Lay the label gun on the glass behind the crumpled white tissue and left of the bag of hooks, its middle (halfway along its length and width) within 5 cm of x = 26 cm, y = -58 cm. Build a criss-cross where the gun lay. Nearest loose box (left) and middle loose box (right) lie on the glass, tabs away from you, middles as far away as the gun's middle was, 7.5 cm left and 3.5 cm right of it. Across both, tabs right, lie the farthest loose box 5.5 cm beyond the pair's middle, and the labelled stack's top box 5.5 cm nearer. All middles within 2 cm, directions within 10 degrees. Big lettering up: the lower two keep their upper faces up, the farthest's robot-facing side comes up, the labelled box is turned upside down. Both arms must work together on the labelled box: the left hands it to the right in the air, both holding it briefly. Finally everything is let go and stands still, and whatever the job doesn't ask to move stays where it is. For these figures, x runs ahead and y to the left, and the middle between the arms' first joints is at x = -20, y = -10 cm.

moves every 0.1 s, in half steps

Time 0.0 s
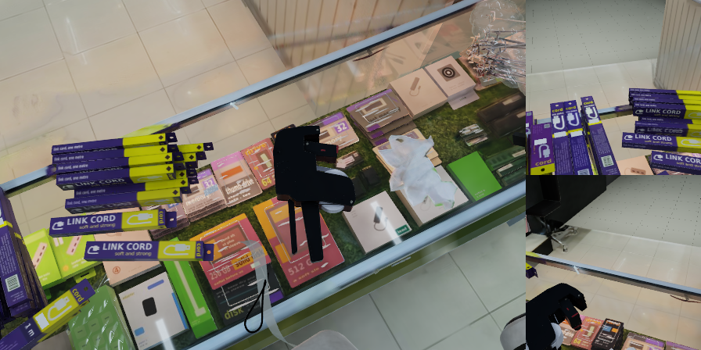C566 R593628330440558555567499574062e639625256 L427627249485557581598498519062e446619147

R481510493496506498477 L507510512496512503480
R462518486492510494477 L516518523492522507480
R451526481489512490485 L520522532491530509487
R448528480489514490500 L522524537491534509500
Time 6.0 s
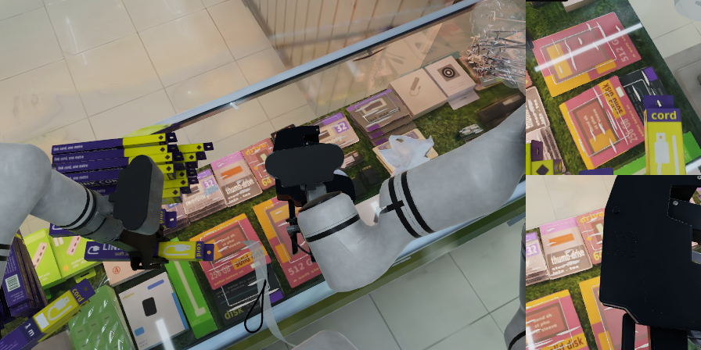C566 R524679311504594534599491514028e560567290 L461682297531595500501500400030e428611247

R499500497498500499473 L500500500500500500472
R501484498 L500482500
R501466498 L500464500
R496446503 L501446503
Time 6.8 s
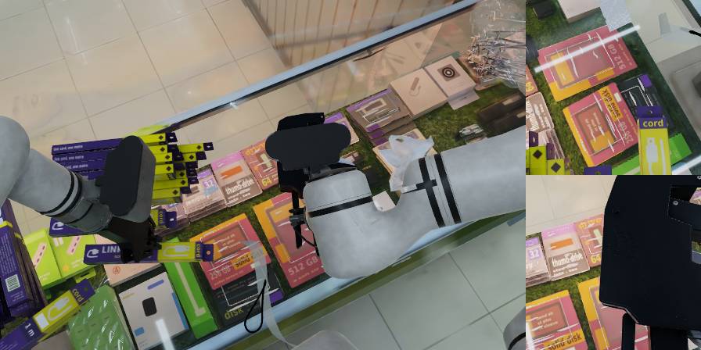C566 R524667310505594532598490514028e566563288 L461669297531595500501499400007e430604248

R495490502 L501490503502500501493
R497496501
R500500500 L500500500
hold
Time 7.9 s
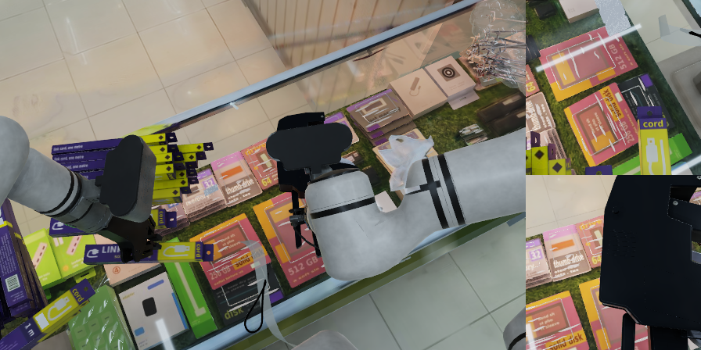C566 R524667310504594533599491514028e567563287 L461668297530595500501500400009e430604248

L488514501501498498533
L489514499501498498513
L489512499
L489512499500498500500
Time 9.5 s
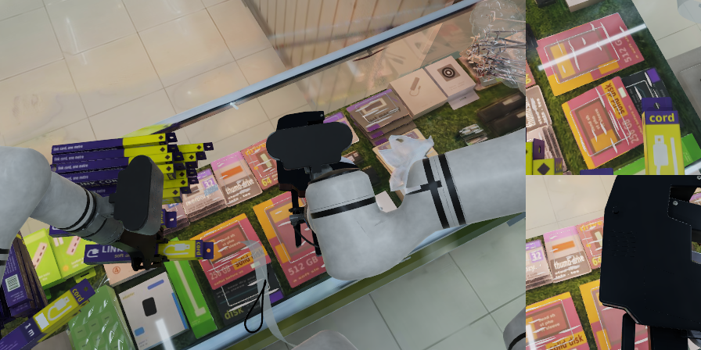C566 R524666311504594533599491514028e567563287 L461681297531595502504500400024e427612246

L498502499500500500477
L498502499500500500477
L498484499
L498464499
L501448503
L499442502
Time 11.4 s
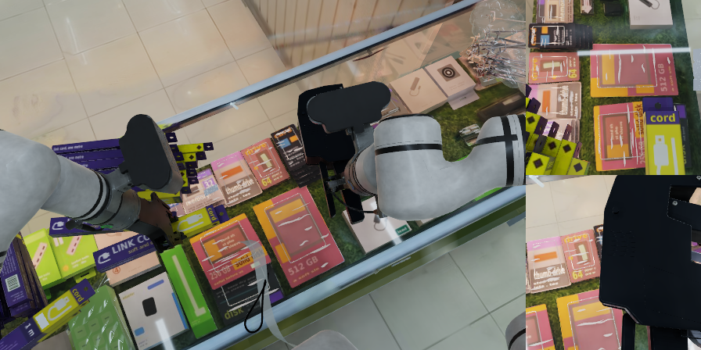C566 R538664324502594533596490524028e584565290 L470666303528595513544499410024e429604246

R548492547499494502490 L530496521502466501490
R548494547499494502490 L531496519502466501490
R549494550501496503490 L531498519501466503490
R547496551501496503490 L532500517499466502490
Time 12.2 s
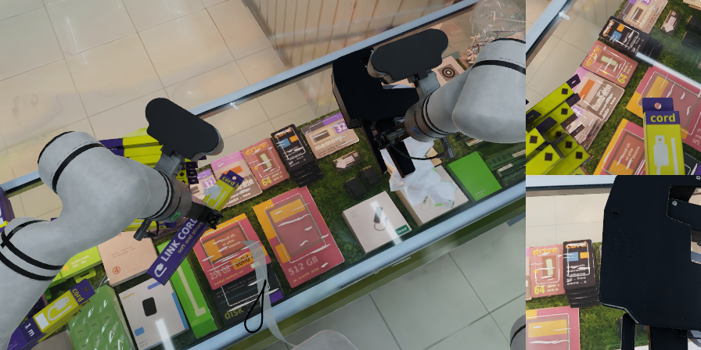C566 R558663344498594533592489537028e602569288 L481665311516595526585500448024e434601251

R546504548499494502490 L534506516500466500490
R546506548499496502490 L533506515502466501490
R545506550500496504490 L533508514501468503490
R545508550500496504490 L533510514499468502490
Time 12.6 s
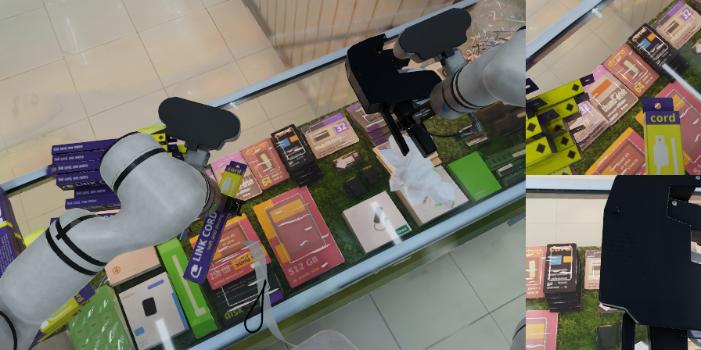C566 R566664352496594533590490542028e605570287 L486666314509595529595500470024e440599255

R547510551501496503490 L533510514500466500490
R545512550501494503490 L531512515499464502490
R544512552501494503490 L532514513499466502490
R543512549501496503490 L532514513499466502490
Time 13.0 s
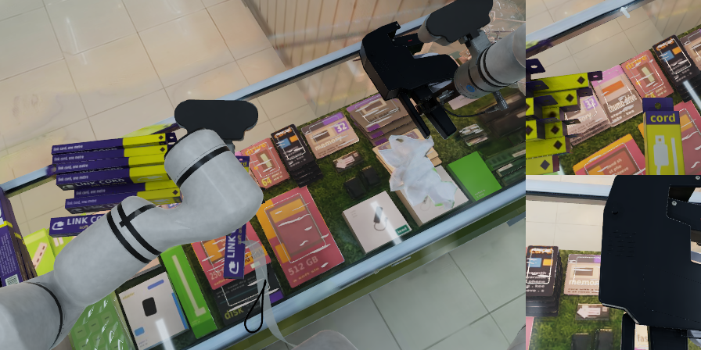C566 R576666362493594533587490548028e606573289 L492668317501595531600499497024e450598260

R540512546501498503490 L530514512499466502490
R534518540501498503490 L532514513499466502490
R528522535501498503490 L532516513499466502490
R519526525 L530518512499466502490
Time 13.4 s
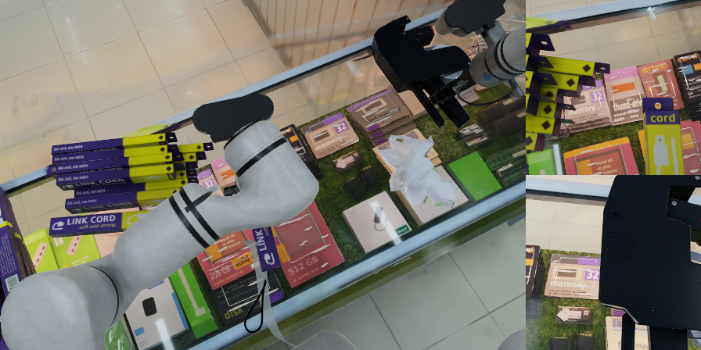C566 R585671370492594532585490551028e606576294 L499670320492595530596499527024e463598264

R515528520501500503490 L530520512499466502490
R507530514 L526526510499474502490
R506530512 L523534507499484502490
R502526510 L516536503499492502490
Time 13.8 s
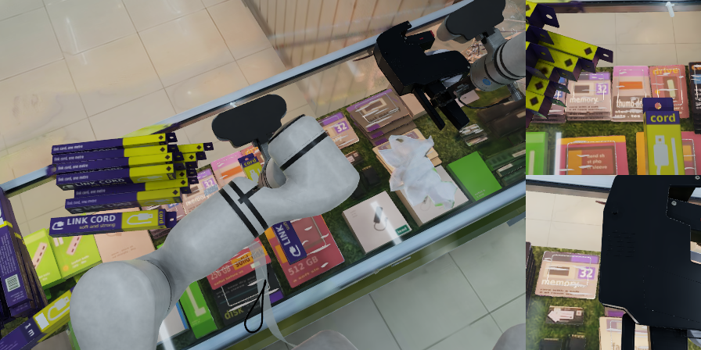C566 R587676372491594532585490552028e606579296 L503675322487595528590500543024e473600266

R501524507 L512534503
R499512506501500503514 L509530504
R497504505499500502513 L507530503
R496498505499502502510 L502520501500498500521
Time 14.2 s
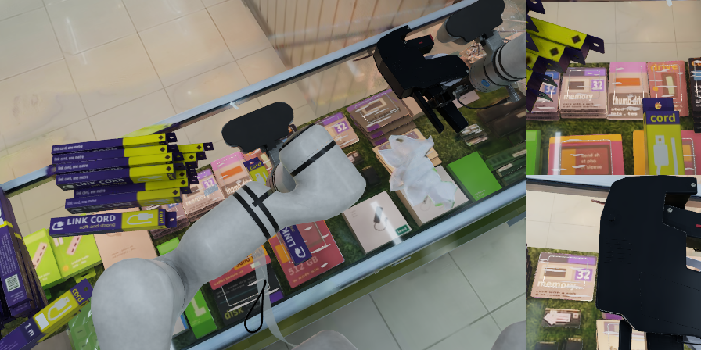C566 R588678374491594533585490552039e606580297 L505681323486595528590500544025e476604267

R495504497 L498510499500498500521
R495502497 L498504499500500500517
R496502498
hold
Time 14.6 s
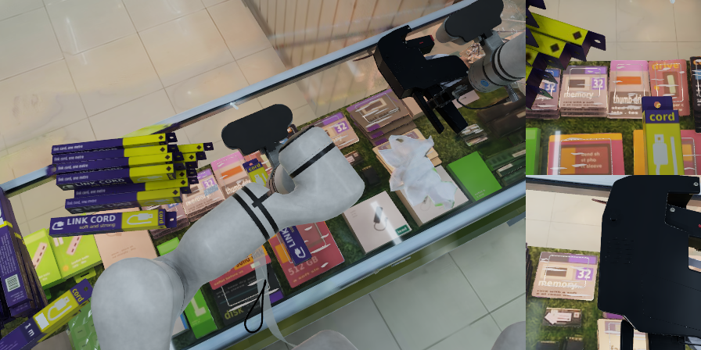C566 R587679373491594532585490552039e605580297 L505681323486595527590500544044e475604267

R496502498
hold
R497490496
R499478493
R501464494 L496478494
R501458494 L494456488
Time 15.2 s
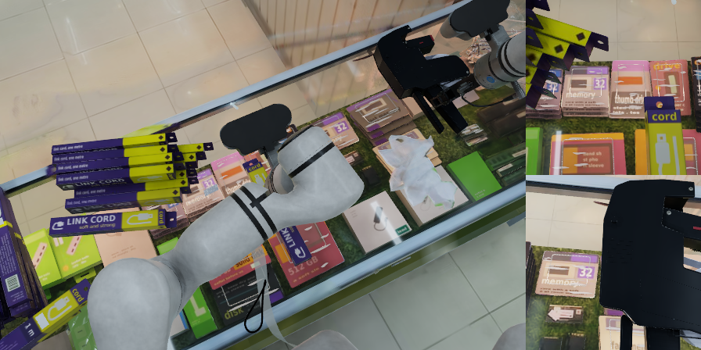C566 R588674372491594532585491552039e606578295 L504679322486595527590500544044e474603266

R498454495 L484440483499504502485
R497456492 L472438480500510504485
R485460489502496501500 L451452481499516506491
R476464484502494501500 L438468482499520506500
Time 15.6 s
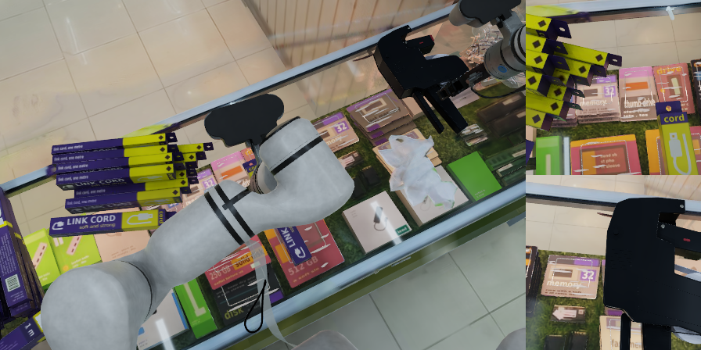C566 R587665370491594533584490553039e607576292 L498669318485595528593504536030e468597264

R471468482499492502500 L433476482499518506500
R467478480499492502500 L433480483500520509500
R461488479502490501500 L428484484500522509500
R459492478500488500500 L429486482498522508500
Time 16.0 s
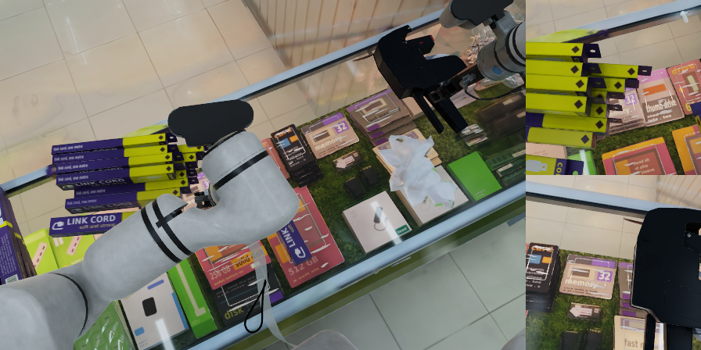C566 R580661366489594532581490558039e607574289 L484665315484594530598510520030e454596261

R458494482499490502500 L428484484498520508500
R456500481499490502500 L429484482498520508500
R455502479499488502500 L429486482501520507500
R457500479499488502500 L429486482501520507500
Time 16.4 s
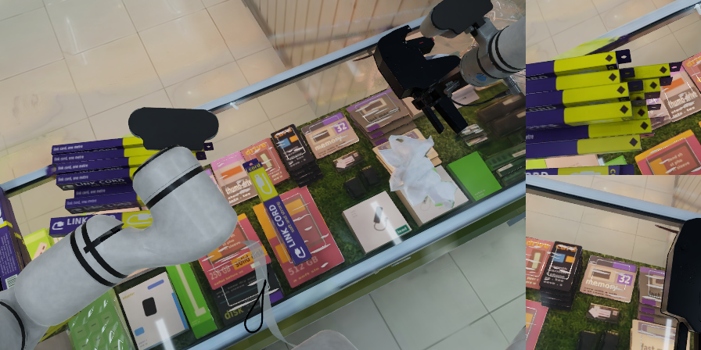C566 R573661363486594531576490564039e607573289 L472663312484593532599515506030e443596256

R456500481500490500500 L426486483498522508500
R456502481502490501500 L430486484498520508500
R452502480501488503500 L429486482500520509500
R455502479499488502500 L429486482500522509500
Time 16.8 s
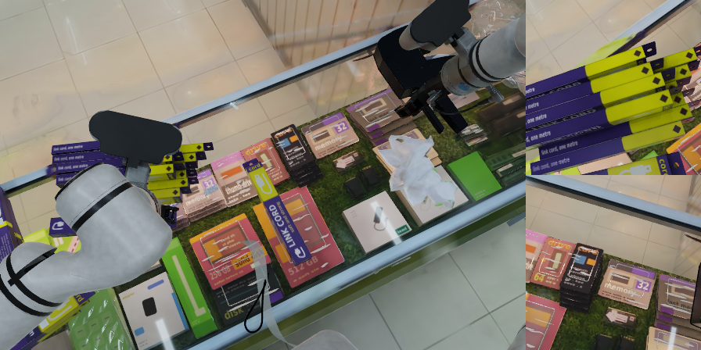C566 R565661359483594530572490569039e606572289 L458660309483592534597522488030e433596247

R457500479500488500500 L429486482499520506500
R455502479500488500500 L429488482499520506500
R453502478499488502500 L427488481500520509500
R455504479499488502500 L429488482500518509500
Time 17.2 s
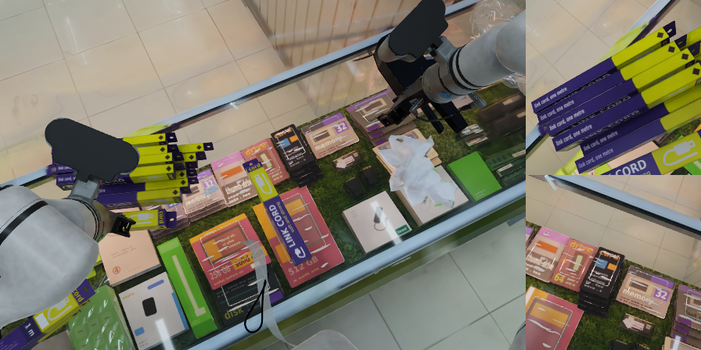C566 R557661355481594529566490575039e605572289 L444658305484592537592528472030e424597237

R457504479498490499500 L433486483499518506500
R455502479498490499500 L433486483499518506500
R454502476500488500500 L437488483499516506500
R457504475499488502500 L443490484500514504500
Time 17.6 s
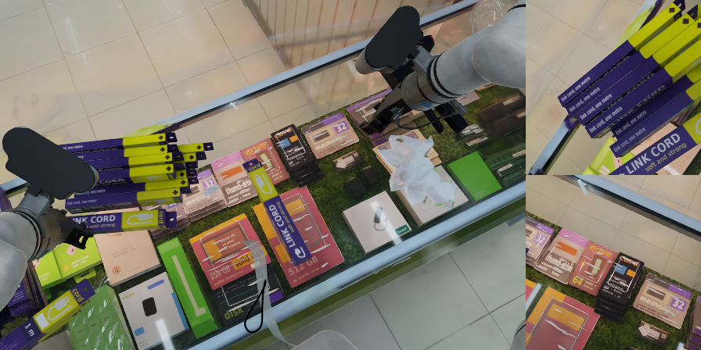C566 R547661351479594528559490580039e602571291 L430655302484591539583533456030e418597227

R456504477499488502500 L452490488500512504500
R456502477497488501500 L454492489500510504500
R456502477498488499500 L462492491501510503500
R456504477500490500500 L465492490501508503500
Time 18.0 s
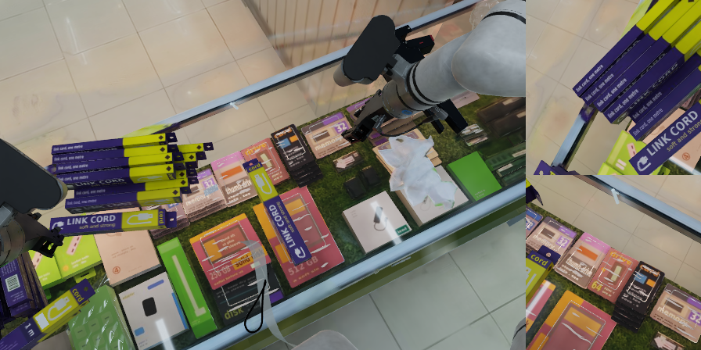C566 R540661348477594526553490584039e600571292 L422654300484590540578536449030e416598222

R456504477500488500500 L470494493499508502500
R456502477499488502500 L474494494499508502500
R456502477497488501500 L486496498
R456504477498488499500 L496498500
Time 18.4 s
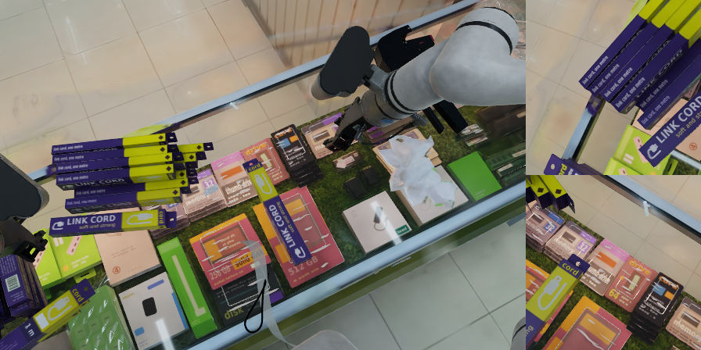C566 R531661343474594524546490588039e596571294 L417653299485590540575537445030e415598219

R456504477498488499500
R456504477500490500500
R456502477499490502500
R457502475499488502500
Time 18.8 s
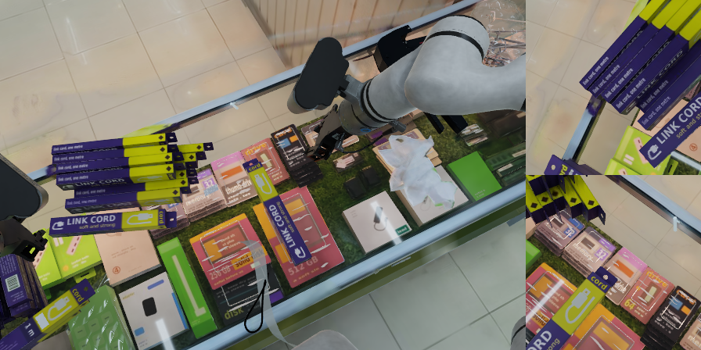C566 R523661340473593523540489591039e592571295 L417653299485590540575537445030e415598219

R458504476498488499500
R456502477498488499500
R456502477497488501500
R457504475497490501500
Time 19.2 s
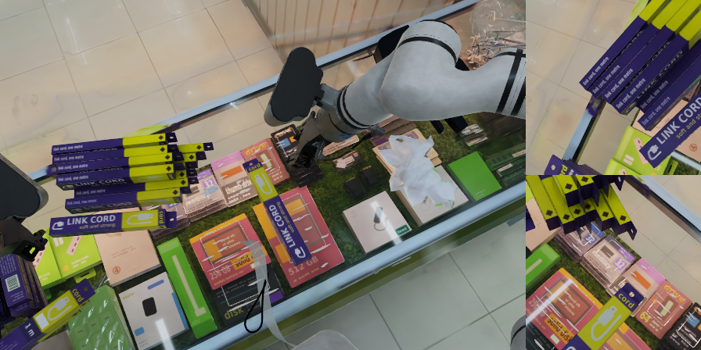C566 R515661336471593520532490594039e587571297 L417653299485590540575537445030e415598219

R458504476500490500500
R457502475500488500500
R459502478500490500500
R465504481497492501500
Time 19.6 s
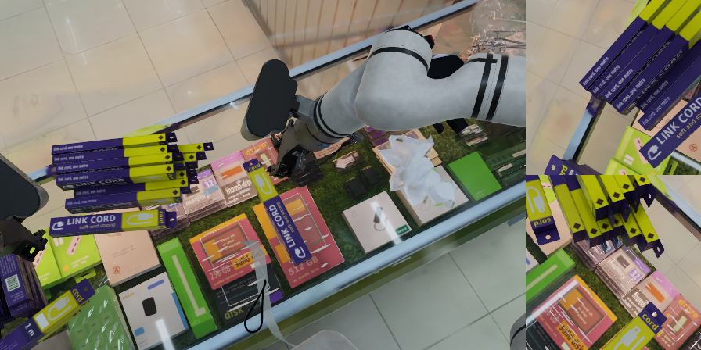C566 R506662332469593518524489596039e581571298 L417653299485590540575537445030e415598219

R473504483497492501500
R485502489
R487502490
R485502490498498499500
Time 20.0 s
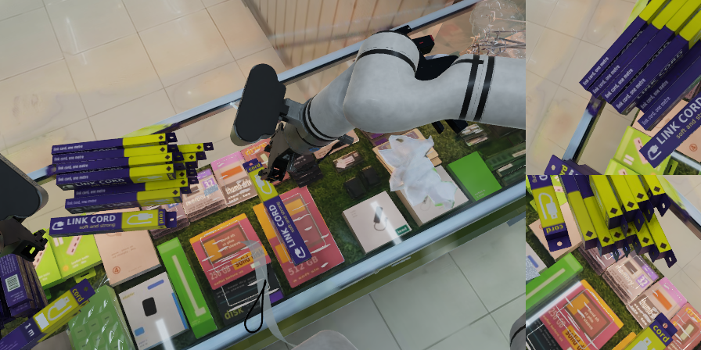C566 R503662330468593517521489597039e579571299 L417653299485590541575537445030e415598219

R485504490498496499500
R487502490
R487502490498496499500
R485502489
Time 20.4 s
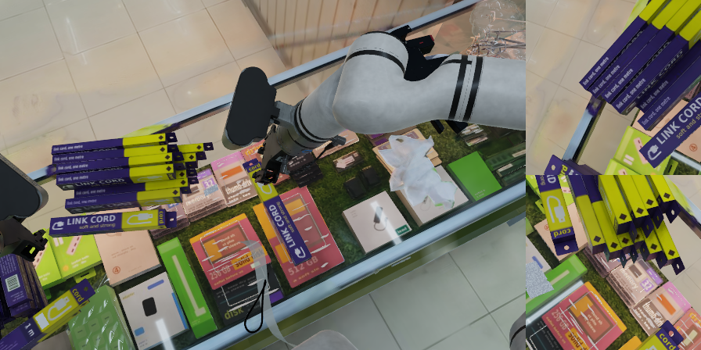C566 R501662329468593516519489598039e577572299 L417653299485590541575537445030e415598219

R489504490
R494502493
R498502495
R498502495
R498502495
R498502495
R498502495
R500502496
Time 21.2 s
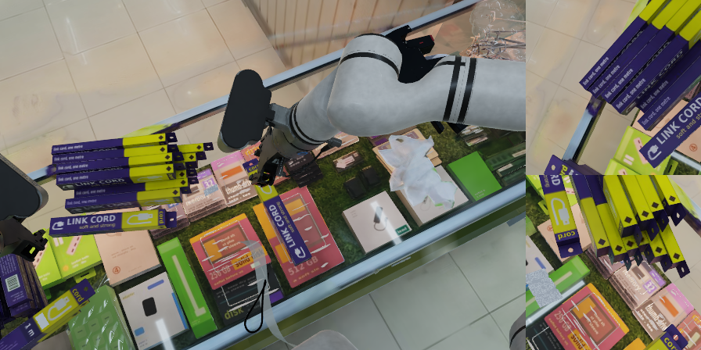C566 R499662328468594516518489598039e576572299 L417653299485590541575537445030e415598219

hold
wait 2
R483502490500494500500
R466502484500490500500
R457500479499488502500
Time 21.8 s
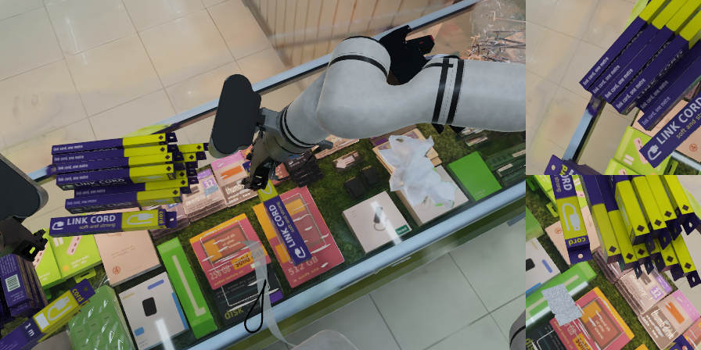C566 R495662326467593514514490598039e573572300 L417653299485590541575537445030e415598219

R459502478500488500500
R459502478500490500500
R457502478500488500500
R458502480500488500500
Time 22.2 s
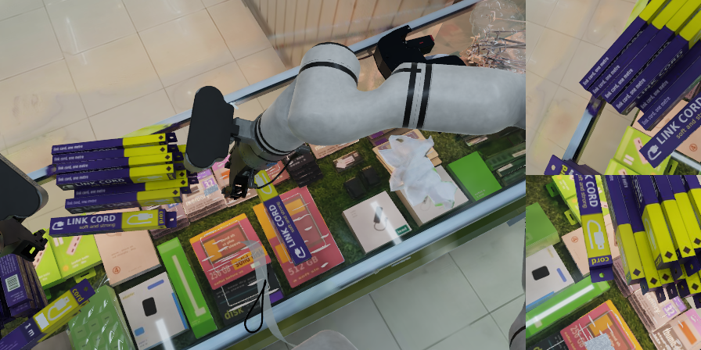C566 R487662322466593512506490599039e566574300 L417653299485590541575537445030e415598219

R459502478500490500500
R459502478500490500500
R459502478500488500500
R458502480500488500500
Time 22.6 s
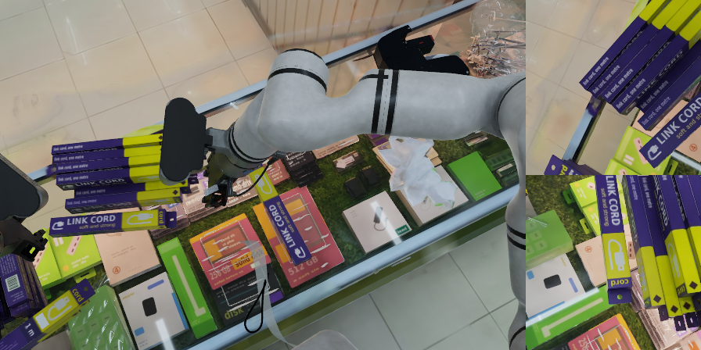C566 R479662319465593509499489599039e560576300 L417653299485590541575537445030e415598219

R458504480500490500500
R460506481500492500500
R463506480500492500500
R466508484
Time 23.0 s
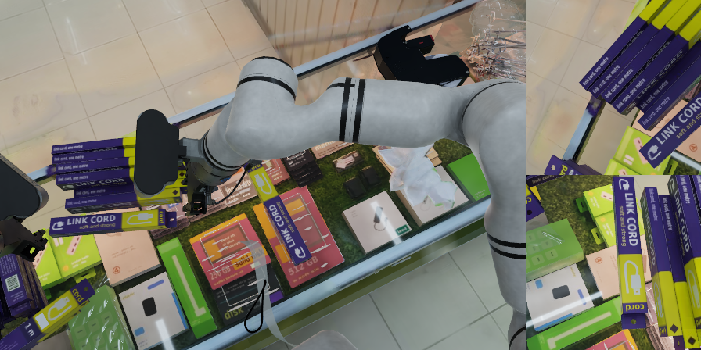C566 R471663315464593508493489599039e553578299 L417653299485590541575537445030e415598219

R469508485500496500500
R471508486
R472508489500496500500
R474510490
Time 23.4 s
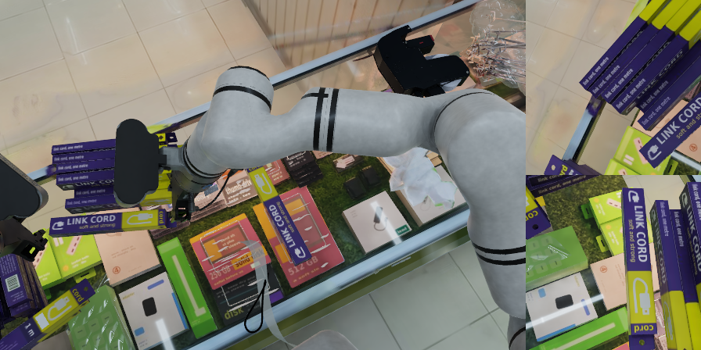C566 R466664313464593507491489599039e548580298 L417653299485590541575537445030e415598219

R476510491
R477508492
R481508493
R487506494
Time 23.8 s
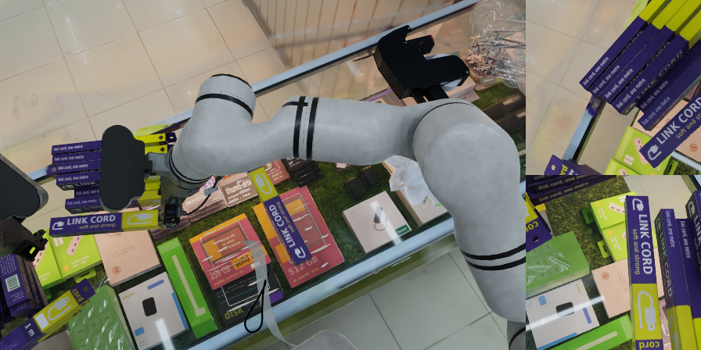C566 R461666312464593507491489599039e544582297 L417653299485590541575537445030e415598219

R490504493
R489504495
R488504497
R488504497
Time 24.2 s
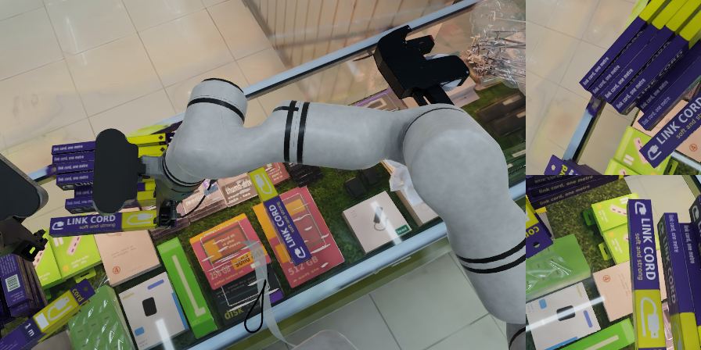C566 R459667312464593507491489599039e542583296 L417653299485590541575537445030e415598219

R487504494
R491504496
R495502496
hold
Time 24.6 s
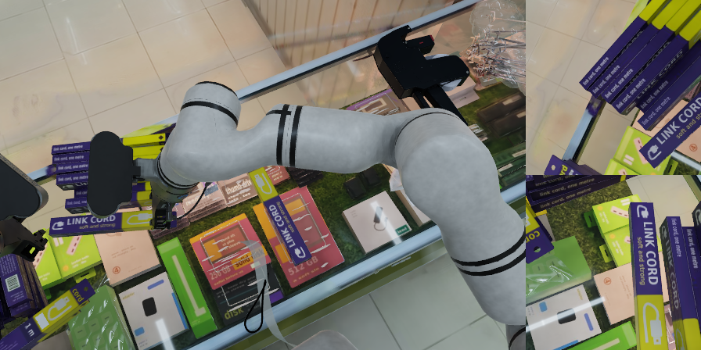C566 R458668311464593507491489599039e540584296 L417653299485590541575537445030e415598219

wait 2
R496516500
R491532500499500497500
R490540502
R491540500
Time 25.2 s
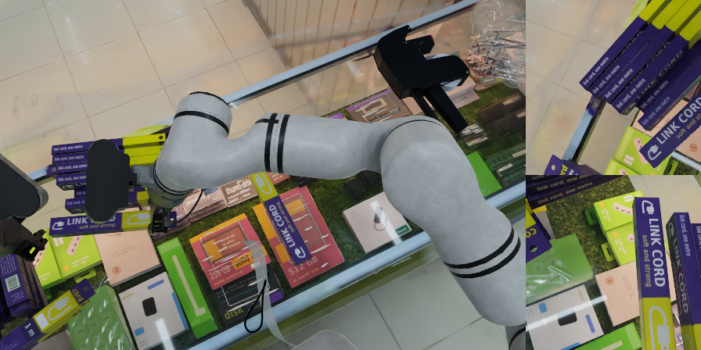C566 R456673310465594506491490599039e537587296 L417653299485590541575537445030e415598219

R492534503
R492530503
R491526505
R491526505
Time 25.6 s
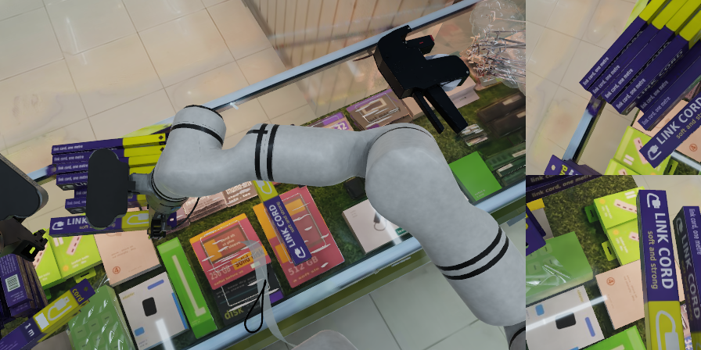C566 R454679311465594506491490599039e535591296 L417653299485590541575537445030e415598219

R497516496
R502506487
R501504489
R500506496
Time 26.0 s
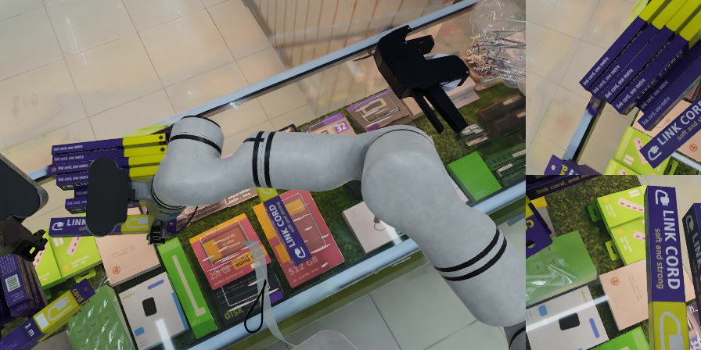C566 R454680309465594506491490599039e535591295 L417653299485590541575537445030e415598219

R502504501500498500461
R502502501500498500461
R501500503500500500472
R499500502500500500472
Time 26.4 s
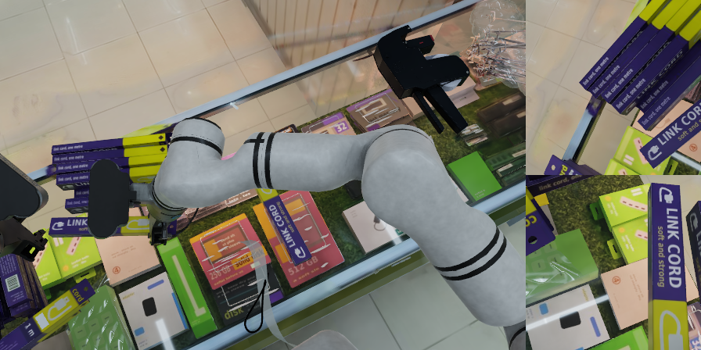C566 R454681308466594506490490599029e535591296 L417653299485590541575537445030e415598219

R499498502500500500472
R500484500
R502470496
R499454497
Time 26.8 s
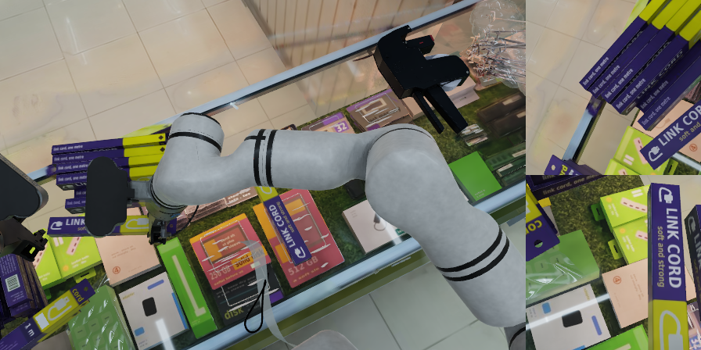C566 R455679308466594506490490599029e535590295 L417653299485590541575537445030e415598219

R502450496
R501458498
R501466498
R500482500
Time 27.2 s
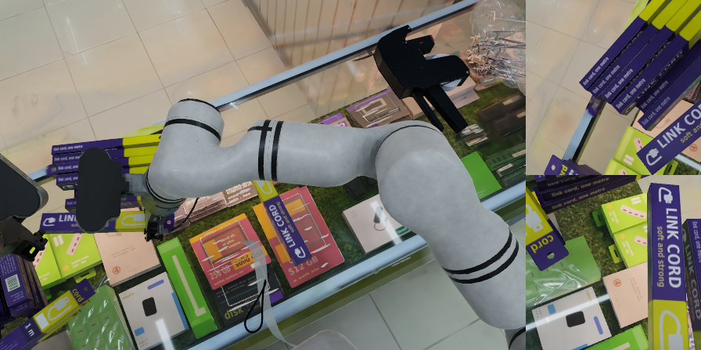C566 R455671307466594506490490599029e536586294 L417653299485590541575537445030e415598219

R497492501
hold
hold
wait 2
R516492508503488499490
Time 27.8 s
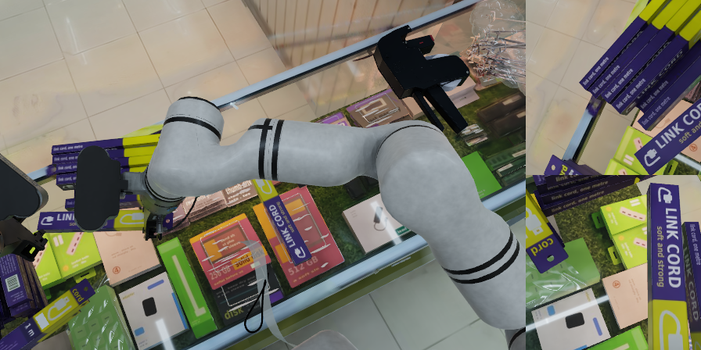C566 R455670307466594506487490599029e537586294 L417653299485590541575537445030e415598219

R533486515504474497490
R548482525504468495490
R553482528505468494490
R553482528505466494490
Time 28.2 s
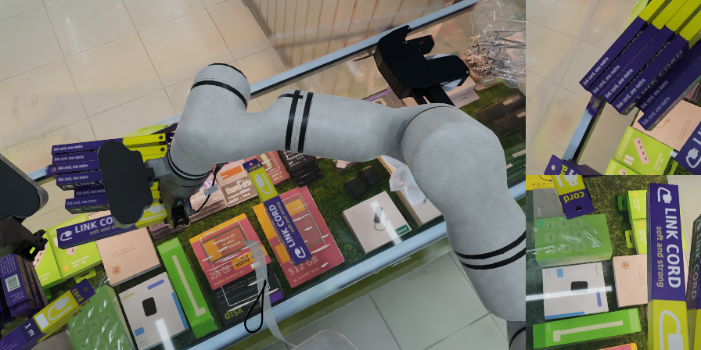C566 R464666311468595501462486592028e543585298 L417653299485590541575537445030e415598219

R553482528504466495490
R552482529503466495490
R552484529503466495490
R552486527504466495490
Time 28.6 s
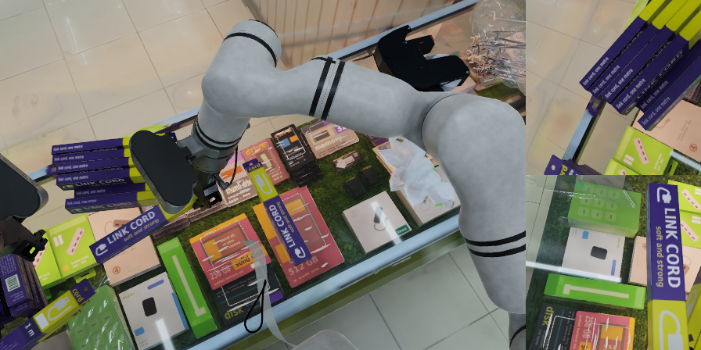C566 R475663316473596496438486577028e548585302 L417653299485590541575537445030e415598219

R553488528505466494490
R552488529505466494490
R552490529505466494490
R555492528504466495490
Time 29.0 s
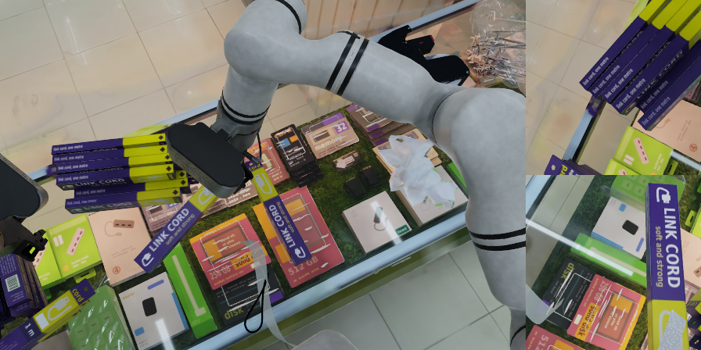C566 R486661320478597493418486556028e551586304 L417653299485590541575537445030e415598219

R555492528504466495490
R554494530505466494490
R552494529505466494490
R552496527505466494490
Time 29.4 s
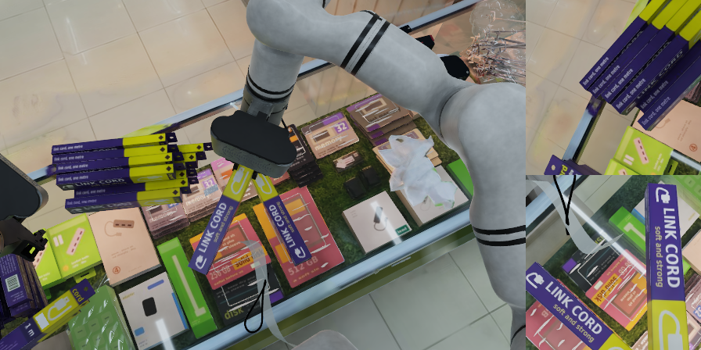C566 R495659325484598492407487534028e553587305 L417653299485590541575537445030e415598219

R553498528505466494490
R553498528505466494490
R554500530505466494490
R554502530505466494490
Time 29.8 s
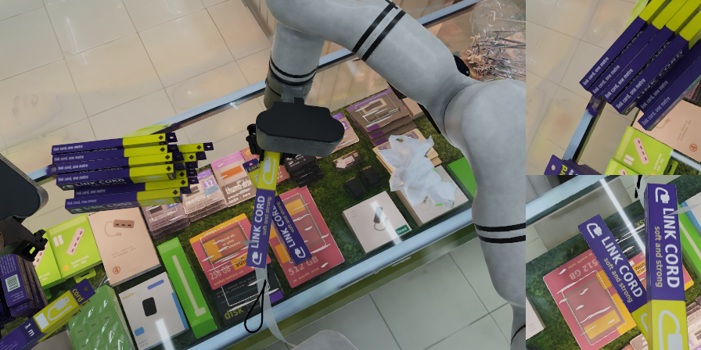C566 R507659331491599492400491502028e555587306 L417653299485590541575537445030e415598219

R557502529505466494490
R553502528505468494490 L500506504500512504500
R551504528505470494490 L499512511500524509500
R545504526504472495490 L502518514501530512500
